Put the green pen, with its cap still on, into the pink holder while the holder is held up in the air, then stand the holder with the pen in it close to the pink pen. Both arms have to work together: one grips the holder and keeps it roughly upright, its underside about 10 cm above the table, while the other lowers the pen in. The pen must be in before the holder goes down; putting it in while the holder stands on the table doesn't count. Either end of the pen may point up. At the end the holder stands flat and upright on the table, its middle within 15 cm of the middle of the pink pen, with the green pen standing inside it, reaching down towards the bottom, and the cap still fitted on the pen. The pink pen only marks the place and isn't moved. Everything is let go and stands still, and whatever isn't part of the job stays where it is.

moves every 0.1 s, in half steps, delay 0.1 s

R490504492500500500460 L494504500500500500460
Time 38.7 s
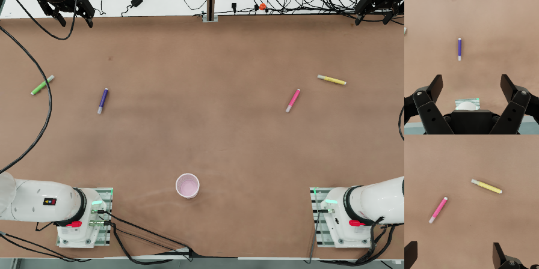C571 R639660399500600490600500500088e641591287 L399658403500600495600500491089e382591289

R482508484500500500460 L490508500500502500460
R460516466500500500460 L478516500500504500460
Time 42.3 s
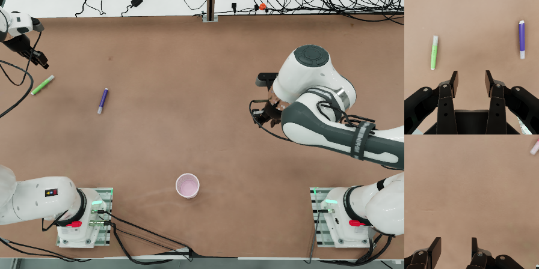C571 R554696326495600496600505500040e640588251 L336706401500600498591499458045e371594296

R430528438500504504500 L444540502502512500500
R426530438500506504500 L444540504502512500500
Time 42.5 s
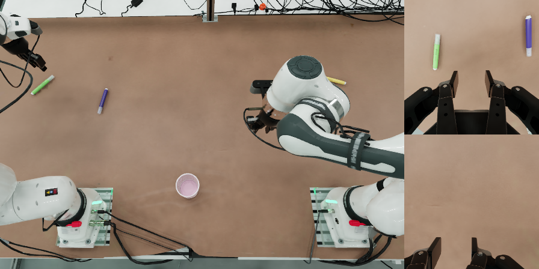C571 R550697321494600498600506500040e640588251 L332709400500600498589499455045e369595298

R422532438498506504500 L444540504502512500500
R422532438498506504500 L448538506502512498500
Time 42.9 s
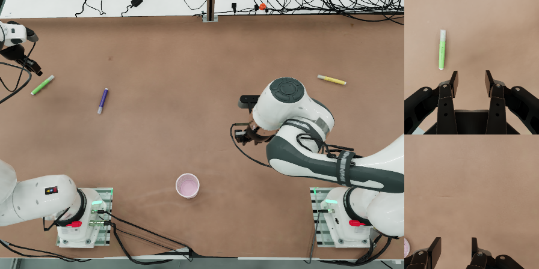C571 R539703311493600499600507500040e636588253 L323716399499600498587500450045e367597301

R416526440496504504500 L448536512504510498500
R414524440496506504500 L446536514504510496500
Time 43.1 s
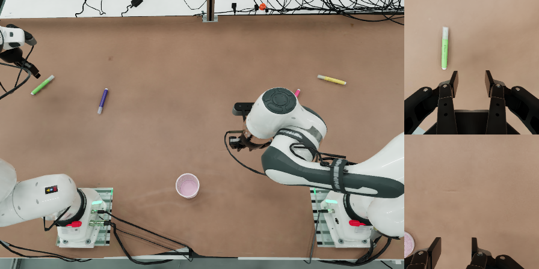C571 R536705307492600499600508500040e635588254 L320718399498600498586500448045e366598303

R412524440498504504500 L446538514504510496500
R414526444 L446538516504510496500
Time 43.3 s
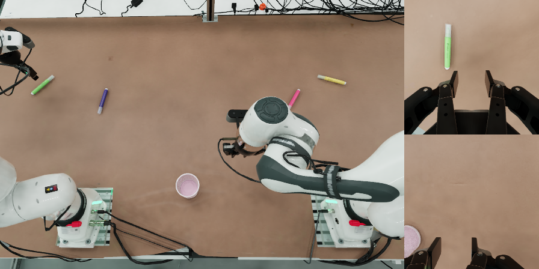C571 R530707302491600498600509499040e632588256 L316721398498600498584500446045e364599304

R416528446 L446538516502510498500
R414528444 L446538516502510498500
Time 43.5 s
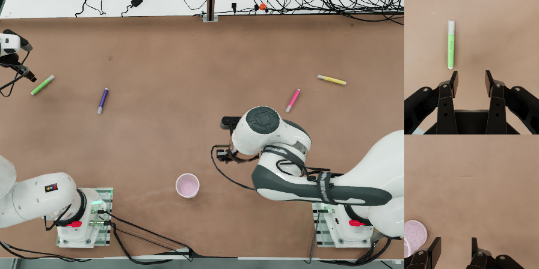C571 R524710296491600499600509499040e629588260 L311725398499600498583500444045e362601307

R414528446500504502500 L448538516504510498500
R412528444 L446538516504510496500
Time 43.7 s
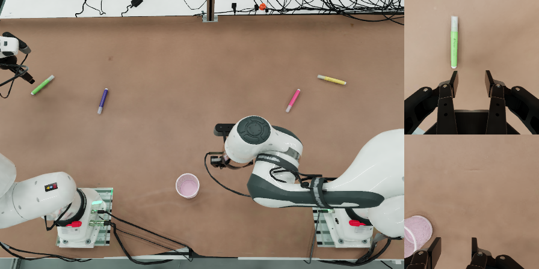C571 R520711293491600499600509499040e626588262 L308727398498600498582500443045e360602308

R412528442 L446538514504510496500
R414528444 L448536514504510496500
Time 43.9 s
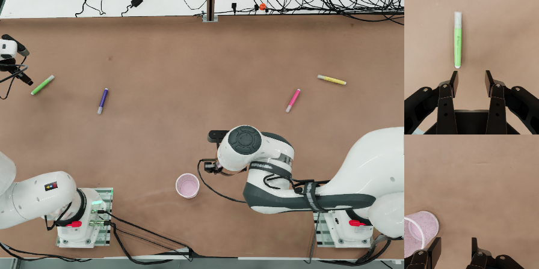C571 R514714288490600500600510498040e622590267 L304731398499600499580500440045e358604310

R432520460 L464524516504508498500
R438518466 L472518518504506498500
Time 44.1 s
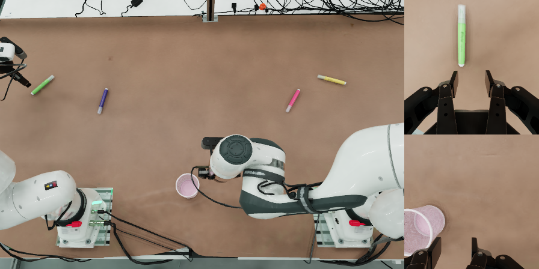C571 R510715284490600500600510498040e619591269 L301733397499600499579500439045e357606311

R446514472500502502500 L480514520504506498500
R448512474 L482510518504506496500
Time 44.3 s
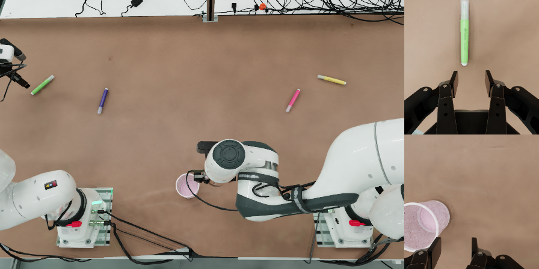C571 R506717282490600499600510498040e616592273 L298735398498600499579500438045e355607313

R452510474 L482510516504504496500
R458508478 L484510516504504496500
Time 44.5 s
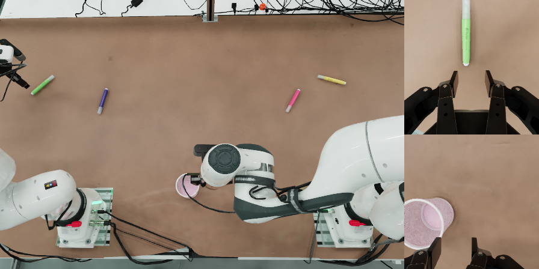C571 R504718280490600499599510498040e614593274 L297736398499600499578500437045e355607313

R462506484 L486508516
R466506488 L490508516
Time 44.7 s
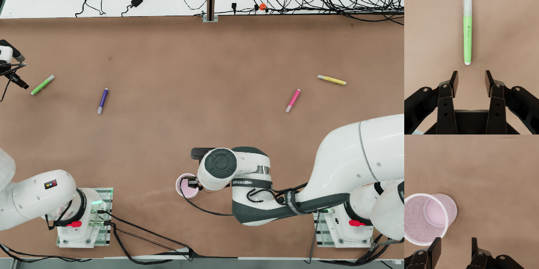C571 R502719278490599499599510498040e612594275 L296736398499600499578500437045e354608314

R468504492 L492506516
R470504492 L492506516504504496500
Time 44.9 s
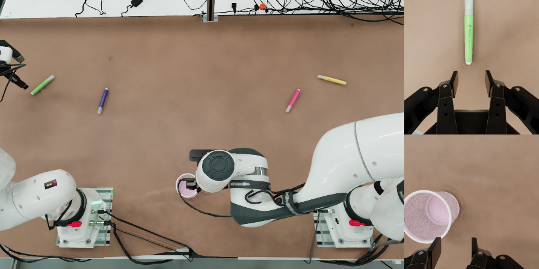C571 R501719276490599499599510498040e611594276 L295737398499600499578500437045e354609314

R470506492 L492506516504504496500
R472504494 L492504516
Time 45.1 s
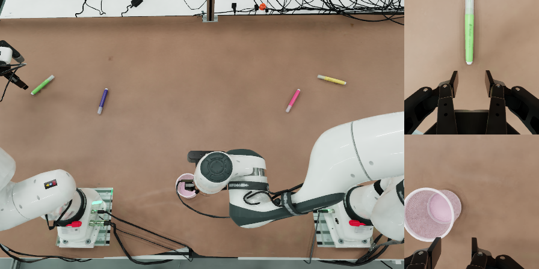C571 R499720275490599499599510498040e610595276 L295738398499600499577500436045e354609314

R478502498 L494504516
R482502502 L498502516
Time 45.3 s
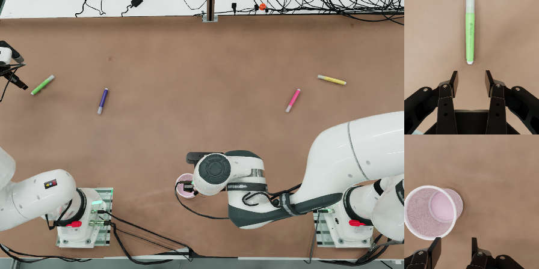C571 R499720274490599499599510498040e609595277 L294738398499600499577500436045e353609315

R484500506 L500500516
R486498506 L500500516
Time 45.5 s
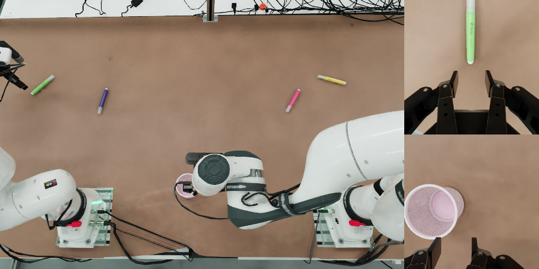C571 R498720274490599499599510498040e609595277 L294738398499600499577500436045e353609315

R486498506 L500500514
R488498502 L498500512
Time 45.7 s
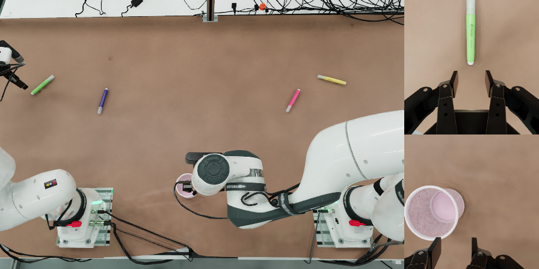C571 R498720275489599499599511498040e609596277 L294738398499600499577500436045e353610315

R492500500 L498502508
L498502504
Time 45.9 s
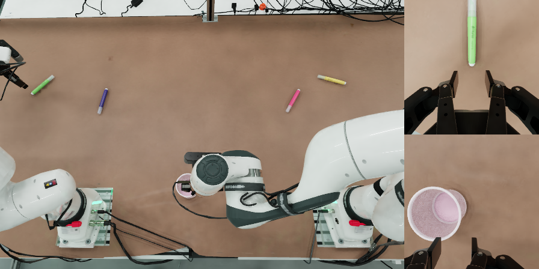C571 R496720275489599500599511497040e608596277 L294738399500600500576500436045e353610315

hold
hold
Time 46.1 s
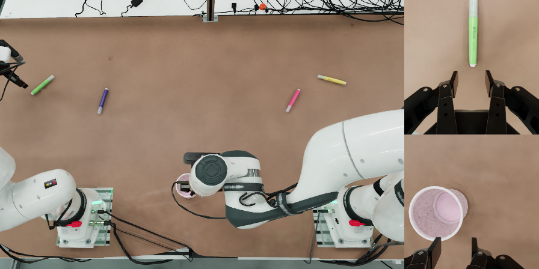C571 R496720275489599500599511497040e607596278 L294738400500600500576500436045e352610315

hold
hold
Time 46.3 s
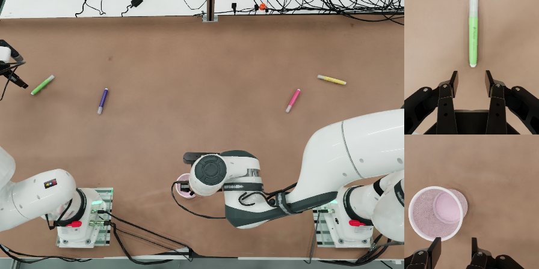C571 R496720275489599499599511497040e607596278 L294738400500600500576500435045e352610315

hold
hold
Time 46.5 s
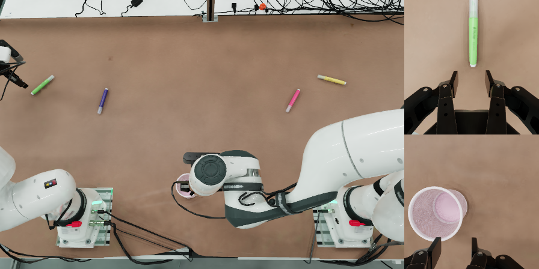C571 R496720275490599500599510497040e607596278 L294738400500600500576500435045e352610315

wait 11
R502506506 L504506500
R500514512 L506514500
R498536524 L508534502
R496558532 L510554504
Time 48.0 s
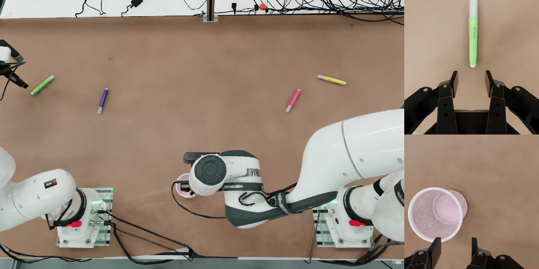C571 R496721276490599501599510498040e607596278 L294739400501600500576500435045e352611316

R494576528 L510570504
R488584518 L506576504
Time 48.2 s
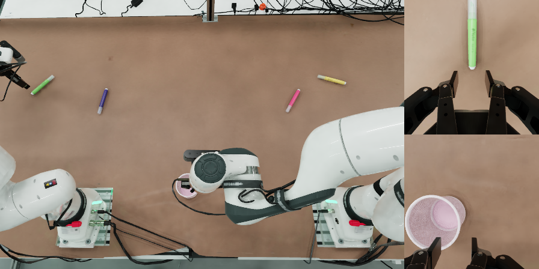C571 R497724280490600502600510498040e606598280 L295742400501600500576500435045e352612317

R486580506 L504570504
R486558498 L502550502
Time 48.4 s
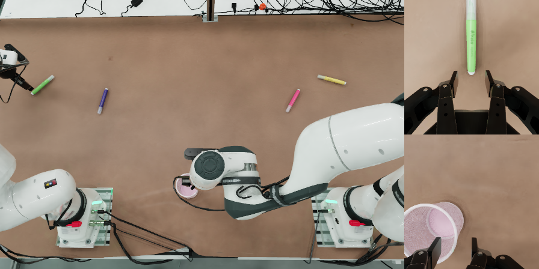C571 R497728281491600502600509498040e604599282 L296746400501600500576499435045e351614318

R484546496 L500538504
R484536496 L500530504
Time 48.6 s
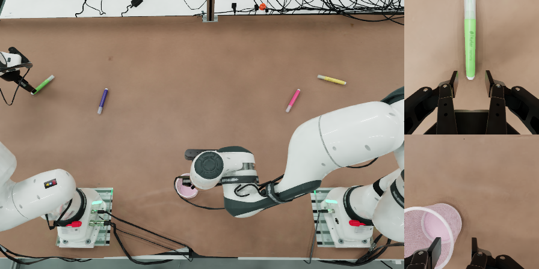C571 R497733281491600501600509498040e602601283 L296750400501600500576499435045e351615320

R482532498 L498526506
R482532496 L498526506
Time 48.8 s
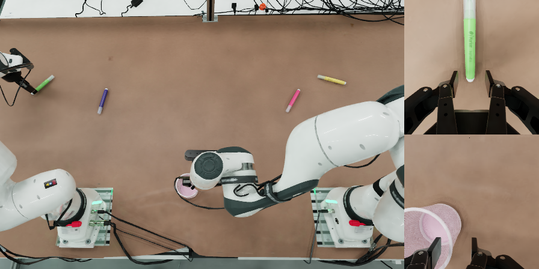C571 R497734281491600501600509498040e601602284 L296752400501600500576499435045e350616320

R482532496 L498528506
R484528496 L498524506
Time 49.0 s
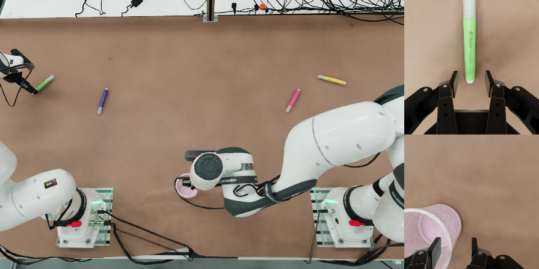C571 R497736281491600501600509498040e600602284 L296753400501600500576499435045e350617321

R484528496 L498524506
R484528498 L498524506
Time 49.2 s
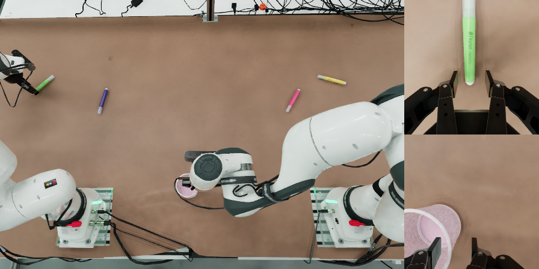C571 R497737281491600501600509498040e599603285 L296754400501600500576499435045e350617321

R484526498 L496522506
R484522496 L496518508
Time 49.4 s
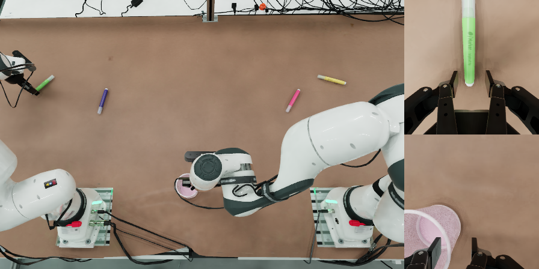C571 R496738281491600501600509498040e598603285 L296755400501600500576499435045e350618322

R484518496 L496514508
R484514496 L498512508
